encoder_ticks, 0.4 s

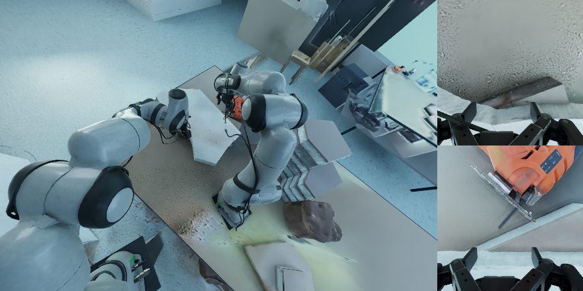R joints -26 26 -1 -107 5 130 49, 561 -573 105, -2 6 -100, -98 -20 1, 90. L joints -28 40 -22 -91 13 132 -157, 489 -223 100, 1 -9 -100, 97 22 -1, 89. Camera 65 -2 919, 26 -42 -87, -50 -83 25
1754,2345,2039,826,2102,3530,2601,90,1726,2498,1802,1016,2198,3551,266,89

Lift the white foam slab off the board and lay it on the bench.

1765,2362,2040,796,2105,3588,2609,90,1665,2535,1862,1048,2170,3568,279,89
